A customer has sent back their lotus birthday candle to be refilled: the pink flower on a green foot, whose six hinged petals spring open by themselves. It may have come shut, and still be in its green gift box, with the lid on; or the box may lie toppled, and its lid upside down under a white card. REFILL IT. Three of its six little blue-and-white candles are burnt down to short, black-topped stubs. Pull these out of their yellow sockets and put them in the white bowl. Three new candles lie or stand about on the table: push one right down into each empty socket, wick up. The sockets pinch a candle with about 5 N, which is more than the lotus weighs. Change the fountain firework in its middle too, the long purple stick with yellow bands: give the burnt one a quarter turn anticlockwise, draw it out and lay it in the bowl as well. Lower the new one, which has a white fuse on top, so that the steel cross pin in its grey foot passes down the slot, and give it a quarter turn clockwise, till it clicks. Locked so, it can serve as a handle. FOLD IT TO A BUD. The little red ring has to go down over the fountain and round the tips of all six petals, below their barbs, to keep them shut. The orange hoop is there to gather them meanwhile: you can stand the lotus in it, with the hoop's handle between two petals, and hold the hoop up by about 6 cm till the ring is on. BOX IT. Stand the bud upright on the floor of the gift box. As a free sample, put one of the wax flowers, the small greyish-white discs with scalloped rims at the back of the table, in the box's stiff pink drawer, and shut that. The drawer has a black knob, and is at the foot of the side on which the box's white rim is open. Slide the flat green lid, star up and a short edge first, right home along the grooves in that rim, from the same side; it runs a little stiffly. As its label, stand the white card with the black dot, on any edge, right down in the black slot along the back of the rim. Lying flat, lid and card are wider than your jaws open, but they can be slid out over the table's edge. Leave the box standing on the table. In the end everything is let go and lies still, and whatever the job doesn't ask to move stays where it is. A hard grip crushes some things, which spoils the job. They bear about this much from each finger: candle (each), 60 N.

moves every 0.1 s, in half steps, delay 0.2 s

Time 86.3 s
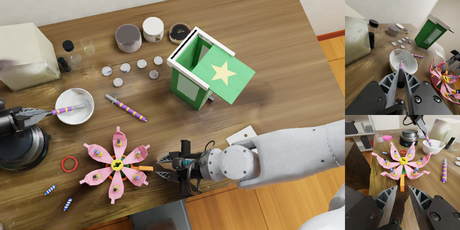C574 R497702270422563504506500600024e601606275 L417698309572555543568458439013e392607230

hold
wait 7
R484474498505498497485 L500500500500500500518
R468448495512496495485 L500500500500500500518
R464442496511496499493 L500500500500500500513
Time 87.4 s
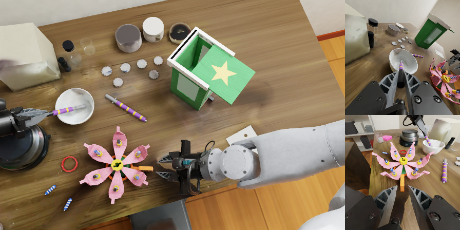C574 R497702270423564505505500600020e601605275 L418698309572555542568458439014e392608231

R460448495511494497492 L486488492
R452450493516494494492 L471474483
R447450489516492496500 L465470484
R440466485518490495500 L466468482
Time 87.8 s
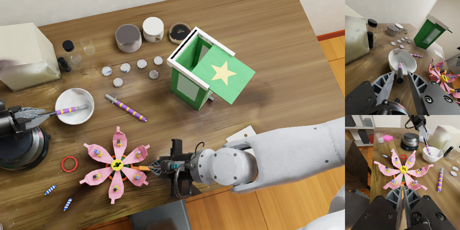C574 R490693270426567508503490599000e599603277 L417696308573554542567458439029e391607230

R432476485523490492500 L462464479
R442482477514490494500 L467472484
R445506476511490497500 L504488472502504509500
R444528484516492494500 L538500455501512517500
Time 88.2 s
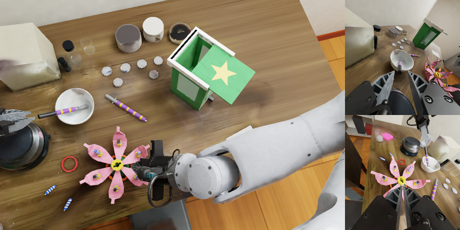C574 R479687269430569515497476597000e590606284 L410690304572554542567458439029e388602225

R447534481514492494500 L544496454504512516500
R455544483509492496500 L544494456504512516500
R463558490505494497500 L547498451503512518500
R470556496 L545496459504510516500
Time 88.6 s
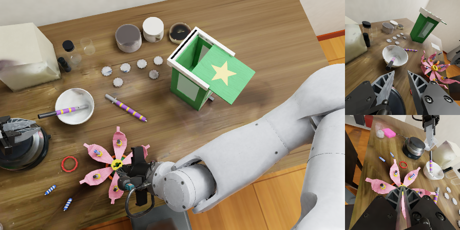C574 R469692267432570519491466594000e576614290 L416690296569562538567467433029e385597217

R483530495 L546496457502512515494
R493508494 L549498454503514520494
R497500495 L546498457504512516500e497498453
L548498456502510515500
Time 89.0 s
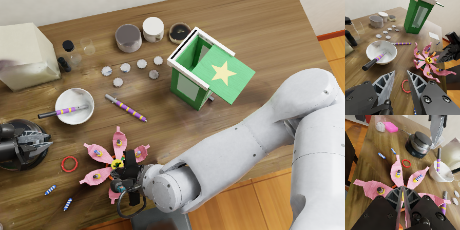C574 R465700267432571519489465593000e569619290 L426690287563571533564478426025e384593208

L549500452503512518500
L548496457504512516500
L546500457502510515500
L546502457503512518500
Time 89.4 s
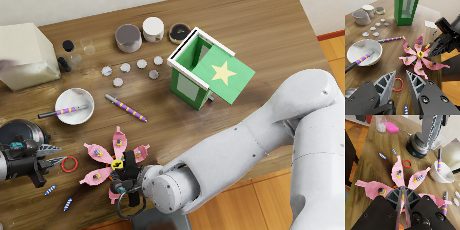C574 R465700266432571519489465593000e569619290 L436691277556578529559487420024e383593200

L543500460502512515500
L528498475502506509500
L521508483501504504494
L519516485500504506494
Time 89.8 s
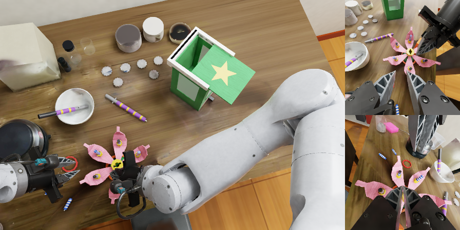C574 R465700266432571519489465593000e569619290 L444691269549583526553495416024e384593196

L519520485500504506500
L516516486501504504500
L512514487
L509510490499502504500
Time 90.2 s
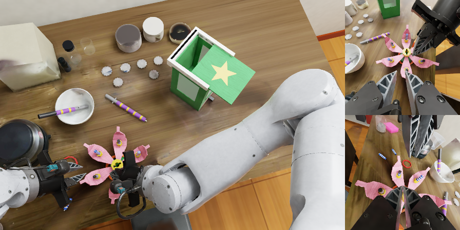C574 R465700266432571519489465593000e569619290 L448694267546585526551498414018e384593197

L507508491
L509508492499502502500
L507510491499502504500
L506508493
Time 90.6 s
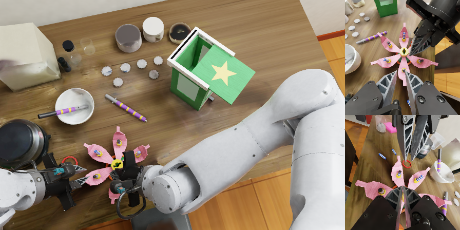C574 R465700266432571519489465593000e569619290 L450695266545586525550499414018e383593199

L506506493
L504506495
L501504496
hold
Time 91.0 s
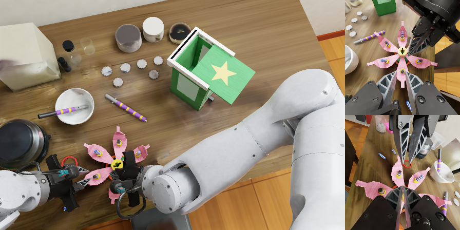C574 R465700266432571519489465593000e569620290 L451696265544586525549500413018e383594200

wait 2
R491518502 L502518501499502502500
R483534501 L506530502
R484536498 L506530500
R487528496 L506526500
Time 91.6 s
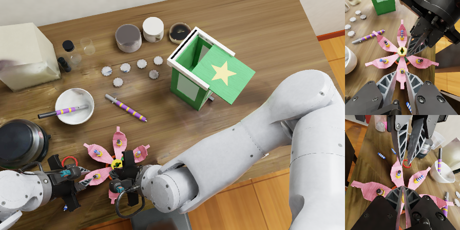C574 R463703267432571519489465593000e568621290 L451699265543587525549500413018e383594203

R491520495501502498500 L504518501
R490514497 L502514499
R490512499 L502514501
R491512502 L502514501
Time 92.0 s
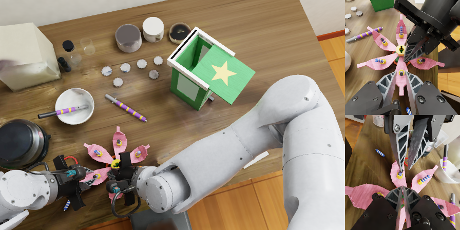C574 R461708267432571520490464593000e564624289 L453703265543587524549500413018e384596207

R492510500 L499512502
R492508500 L499510502
R494508500 L501510502
R494508500 L502510501
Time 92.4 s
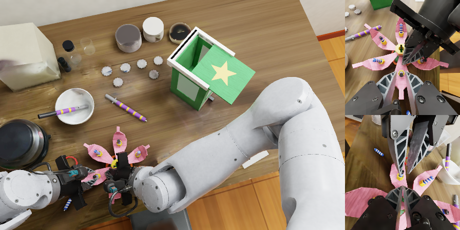C574 R459710267432571520490464593000e562626289 L453705265543587524549500413018e384596209

R494508498 L500508500
R496504499 L499504502502498501482
L499500502502498501482
L501500498501500498493
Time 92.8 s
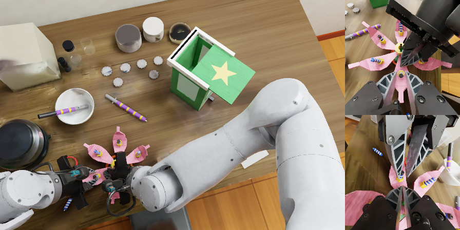C574 R458711267432571520490464593000e561626289 L453707266543587524549500413013e384597211

L500500500501500498493
L498500501500500500493
hold
hold
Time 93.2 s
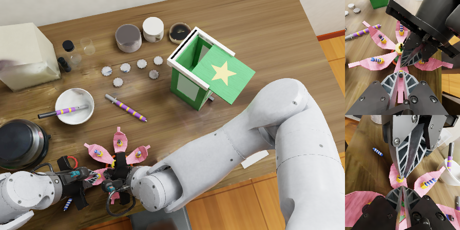C574 R458711267433571520490464593000e560627289 L454707265544586525549500413008e384597210

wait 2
R502502501 L498496501
R502504501 L498494501
R502506501 L499490502
R504508499 L500486500
R508508500 L500482500
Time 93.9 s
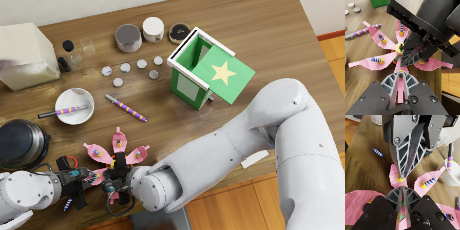C574 R457711267432571520490465593000e560627289 L453707265543587524549500413008e384597210

R510510501 L501480502
R513514504 L503484503
R512512503 L501486502
R506504502 L498488499
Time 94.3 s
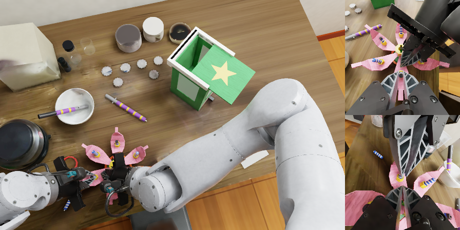C574 R457711267431570520490464593000e560627289 L452704265543587524549500413008e384596208

R506504502 L498488499
R506502502 L500488500
R506500502 L498488499
R506500502 L498492499
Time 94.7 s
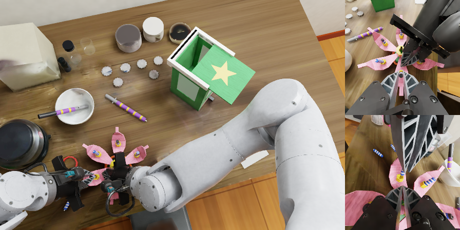C574 R457711267432571520490464593000e560627289 L452702265543587525549500413008e384595206

L499496502
hold
hold
hold
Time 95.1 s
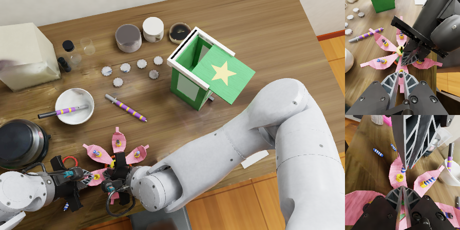C574 R458711267432571520490465593000e561626289 L452701265543587525549500413008e384595204

hold
R514486496 L499482498
R527472491 L493464494
R538454490 L462444510501502504493
R547444489 L433432524499506510493
R528464496 L426450541500506515493
R508488500 L430472547500506515493
